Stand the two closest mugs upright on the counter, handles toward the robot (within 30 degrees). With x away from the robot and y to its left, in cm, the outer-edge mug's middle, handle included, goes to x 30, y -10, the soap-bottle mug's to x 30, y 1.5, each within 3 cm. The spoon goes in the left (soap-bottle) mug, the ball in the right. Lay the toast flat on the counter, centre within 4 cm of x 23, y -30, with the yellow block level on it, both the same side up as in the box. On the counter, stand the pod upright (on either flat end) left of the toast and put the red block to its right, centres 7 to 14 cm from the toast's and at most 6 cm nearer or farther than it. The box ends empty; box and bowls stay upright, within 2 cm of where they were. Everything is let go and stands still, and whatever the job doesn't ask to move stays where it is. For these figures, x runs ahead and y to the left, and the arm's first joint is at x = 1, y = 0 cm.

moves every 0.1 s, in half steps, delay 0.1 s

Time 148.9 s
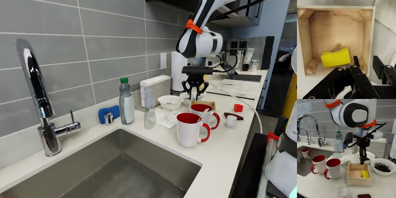C520 R561571436497600499407497537031e584432349

R557502488506494498500
R556506493506494498500
R549506499508494498500
R536510502508492498500
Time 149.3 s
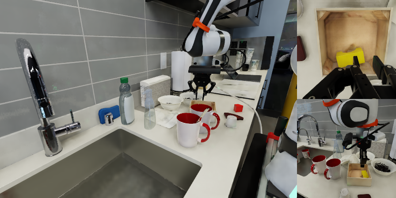C520 R567571432497600499408498538031e587431346

R522514506506492498500
R515518508506492498500
R513520511506492498500
R513524511506492498500
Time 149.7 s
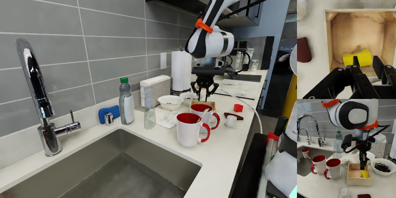C520 R569573431497600499407498538031e587430346

R514526513504492499500
R513526515504494499500
R511522518504494499500
R510518520504494499500
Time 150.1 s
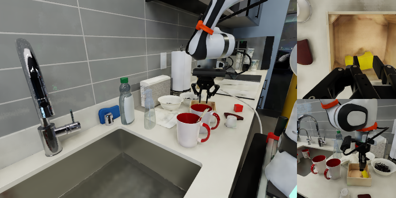C520 R570574430498600498407498537031e587431346

R508514521504494499500
R508512521506494500500
R506512523506494500500
R507512519504496499500
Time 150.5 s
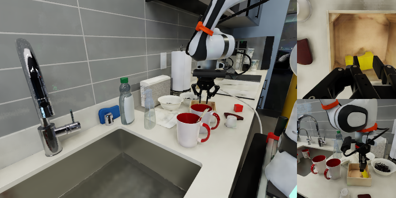C520 R570575431498600500407498536031e587431347

R503510512
R500504508
R496500507
R493496506
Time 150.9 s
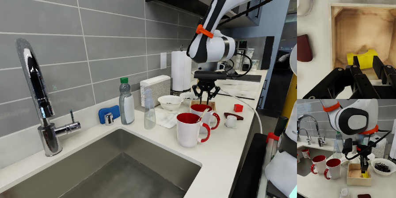C520 R572577432498600500406498535031e586431349

R495496504
R496498501
hold
hold
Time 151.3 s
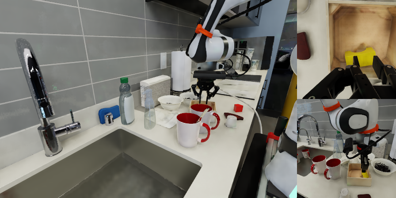C520 R571576433498600501406498534031e586432349

hold
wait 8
R501502496498490499540
R503504495495480497540
R503512503499470496538
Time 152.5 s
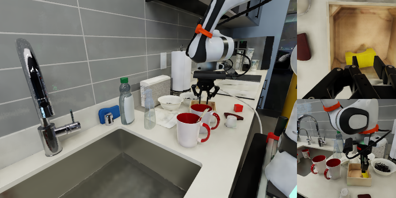C520 R571577432498600500405499533043e586432350

R504522515503466495529
R504532515503472497520
R504538515503480497511
R504532513506488498500
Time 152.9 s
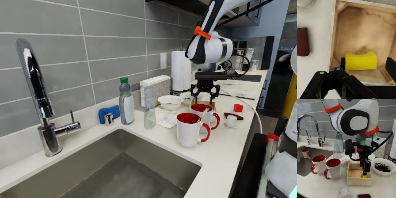C520 R571579432499600498402500522073e585433352

R504530513506492498500
R504526513506494498500
R504520513504494501500
R501516512504494501500
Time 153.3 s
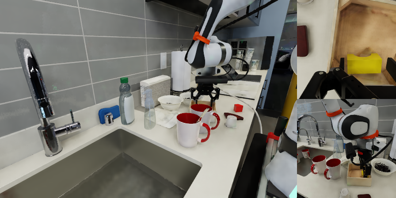C520 R572583433501600498402501521073e583434355

R501512512504494501500
R501514510504494501500
R500518508504496501500
R500522506504496501500
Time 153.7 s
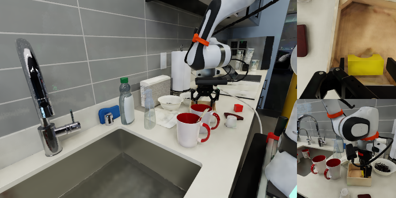C520 R572585433501600498402501520073e583435356

R500520506505496503500
R498516507505496503500
R498510507505496503500
R498504507505496503500
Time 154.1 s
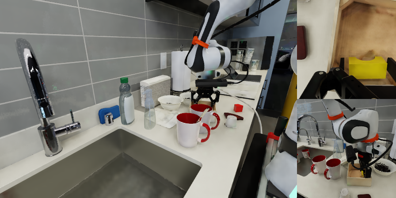C520 R572587432501600497402502520073e582436358

R496502509505494503500
R496502509505494503500
R500502506
R503504503
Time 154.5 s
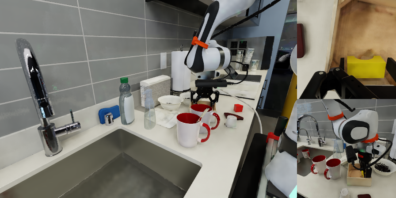C520 R572587433500600499402500518073e582436358

R502502499
hold
hold
hold
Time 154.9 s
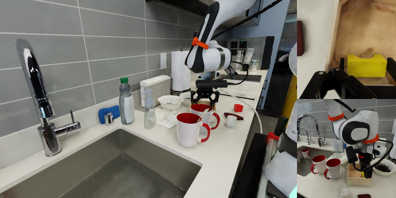C520 R572587434500600499402500518073e582436359

hold
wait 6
R499498498500502500460
R499496496500502500460
R499482480498502499460
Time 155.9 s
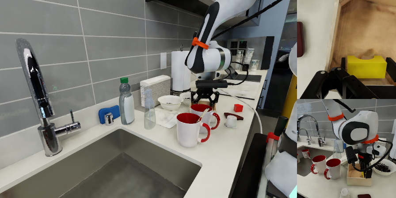C520 R572588433500600499402500518061e583436358

R497468466496502499460
R495436468496502499460
R494408472498502499460
R496394485
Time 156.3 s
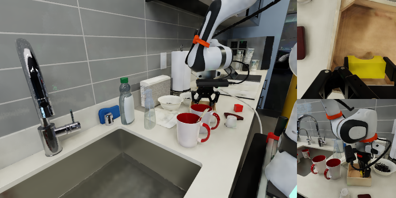C520 R571583431499600499402499518061e584434354

R502390491501502498490
R506420490
R509452487
R510480485496502495490
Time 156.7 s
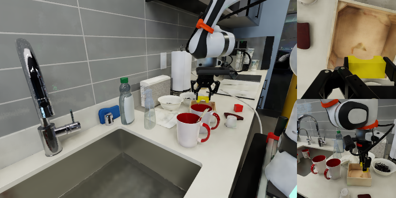C520 R570570432497600501402497517061e588430345

R511494487496502493490
R506498492496502495490
R503496497
R501496502
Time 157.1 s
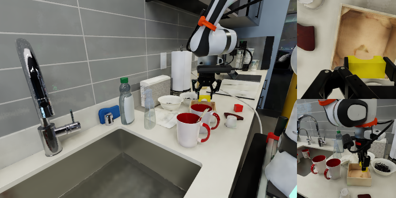C520 R571570430500600499402500518061e589429343

R501496504
R501496504
R499496504
R499498504
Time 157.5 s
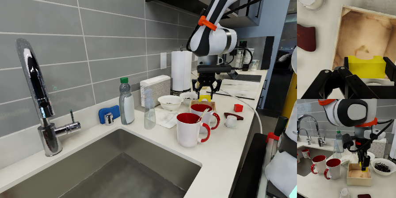C520 R571570430500600499402500518061e589429343

R499498504
hold
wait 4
R528500494504510501490
R555498489506520500490
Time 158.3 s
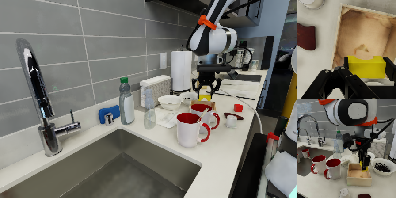C520 R571569430500600499402500519061e589429342

R580498476506528500490
R594498464506532500490
R594498455507534502490
R591498452507534502490
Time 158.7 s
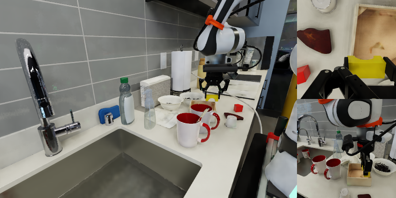C520 R584569427501600499406502533061e592428340

R586498451507534502490
R584500452507532502490
R573522457507528502490
R561542465507524502490
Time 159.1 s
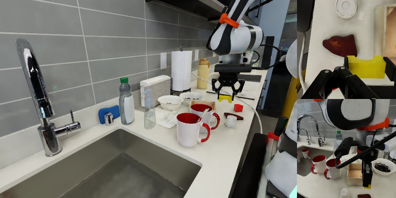C520 R597569421501600498412502548061e596427336

R548554470507520502490
R532548481506514500490
R518550489504510501490
R509548495504506501490
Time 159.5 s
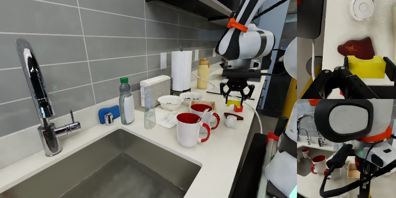C520 R603575417501600499416501554061e597428337

R504548499504506501490
R502546499
R500540500
R498536499
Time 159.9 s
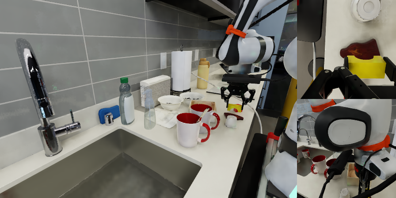C520 R604580416501600499418502557061e596429341

R496532499
R494530500503498503490
R494530500
R494524502
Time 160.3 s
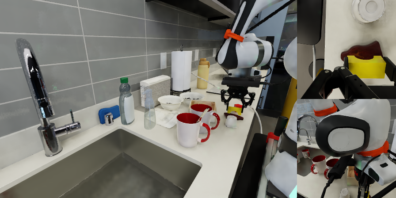C520 R604583415501600498418502557061e595430345

R497520503
R497514505
R498510507
R498510507505498503490
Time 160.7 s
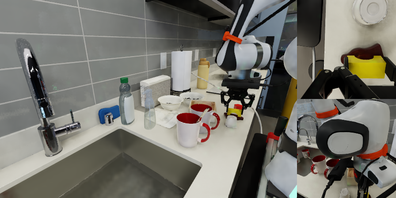C520 R604585415501600497418502557061e594430346

R498508507505498503490
R499508502
R500508500
R501504498
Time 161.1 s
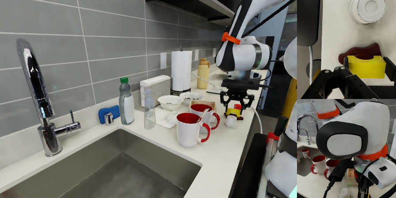C520 R603585416500600499417500556061e594430347

hold
hold
hold
hold
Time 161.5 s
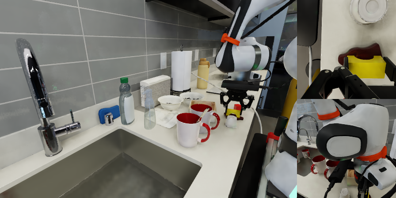C520 R604586416500600500417500556061e594431348

hold
hold
hold
hold
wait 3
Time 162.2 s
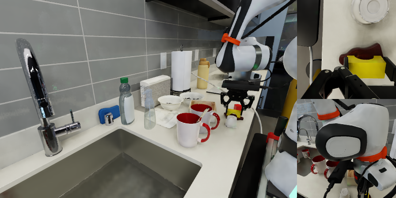C520 R604586416500600499417500556061e594431348

hold
hold
hold
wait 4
R500500500499500498527
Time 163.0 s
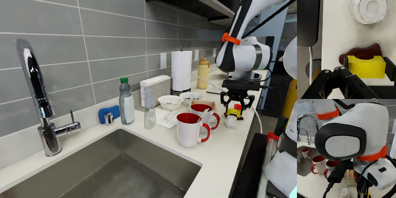C520 R604586416500600500417500556061e594430347

R499500498498500499527
R500466494498500499527
R499434490496500499519
R496388495496502499510
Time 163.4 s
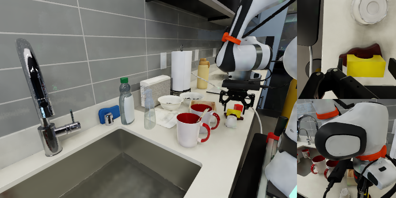C520 R603584415500600499416501555087e595429343

R494354502
R493340512502504499500
R494342516504506501500
R498390509504506499500
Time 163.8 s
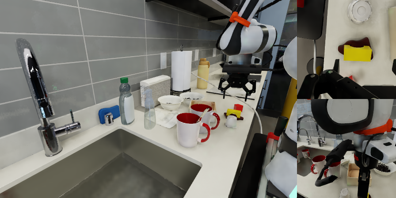C520 R602564417499600499416500554088e600427327

R501438502501506498500
R503478497499506496500
R503498497495504495500
R505506496495504495500
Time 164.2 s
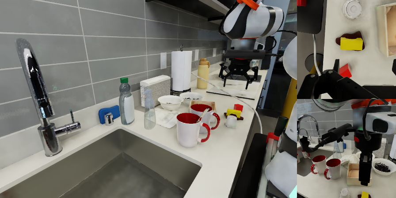C520 R601555418498600502416497554088e602427317

R506506498495504495500
R504506501496504495500
R503504503
R504502505
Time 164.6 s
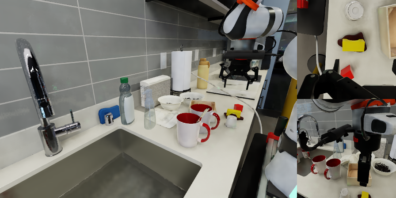C520 R601556417500600500417500556088e602427317

R502500506
R504498505
R501498504
hold
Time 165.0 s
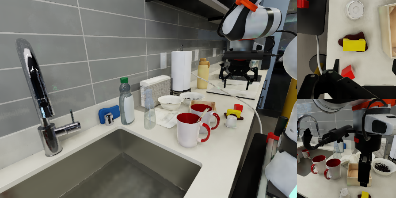C520 R602556417501600500417501556088e602427318

hold
hold
hold
hold
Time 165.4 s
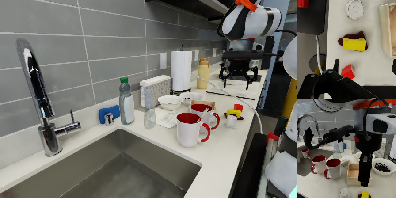C520 R602556418501600500417501556088e602427319

hold
hold
hold
hold
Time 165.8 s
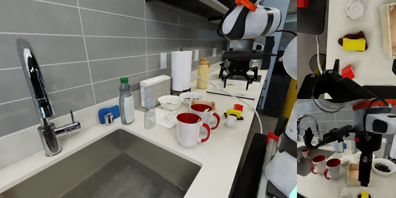C520 R602556418501600500417501556088e602427319

hold
hold
hold
hold
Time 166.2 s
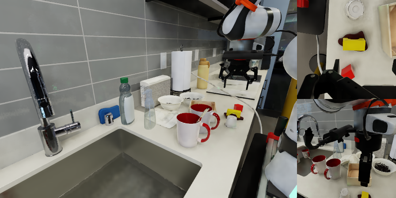C520 R602556418501600500417501556088e602427319

done
